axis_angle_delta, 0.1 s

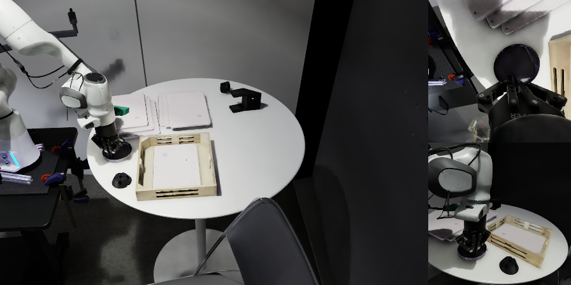R 426 -112 21, -1 -1 -100, 97 -23 -1, 7. Camera 828 -1202 1006, 0 76 -65, 100 0 0

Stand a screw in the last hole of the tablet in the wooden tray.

position: -0.2 0.1 0.0; rotation: 0.32 -0.87 0.37 0.5; gripper: 0.8
